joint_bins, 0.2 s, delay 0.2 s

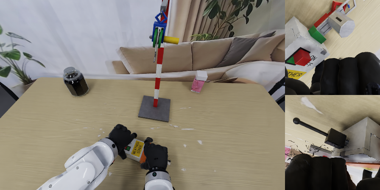R joints -107 -80 49 -100 -107 38 16, 354 -51 30, 35 31 -88, -91 33 -25, 79, tips -22 -87 213, -4 -196 208, -4 -128 129, 4 -129 100, 23 -132 101. L joints 88 -60 -50 -106 98 -4 -29, 396 81 46, 1 0 -100, 94 -34 0, 75, tips -47 108 200, -29 206 197, -21 139 96, -6 135 87, 10 128 81. Camera 161 -12 621, 68 1 -74, 0 -100 -1

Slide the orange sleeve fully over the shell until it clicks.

128 128 128 128 128 127 129 97 128 128 128 128 128 128 128 128 128 128 128 128 128 128 128 128 128 128 128 129 128 128 93 132 131 129 132 124 128 128 128 128 128 128 128 128 128 128
